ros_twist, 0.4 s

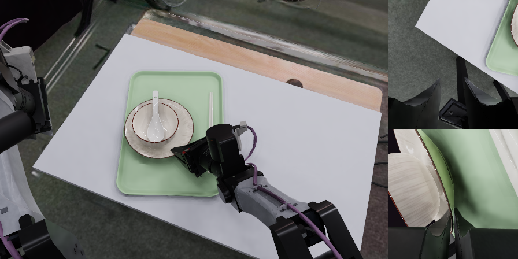R 362 241 48, 41 72 -56, -33 -45 -83, 3. L 221 462 244, 33 24 -92, 58 -82 0, 29. Camera 37 64 837, 44 18 -88, 37 -93 0

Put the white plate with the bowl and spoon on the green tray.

right_twist: {linear: {x: -0.001, y: -0.001, z: 0.000}, angular: {x: -0.01, y: 0.00, z: 0.01}}
right_gripper: {position: 0.000}
left_twist: {linear: {x: 0.000, y: 0.000, z: 0.000}, angular: {x: 0.00, y: 0.00, z: 0.00}}
left_gripper: {position: 0.029}
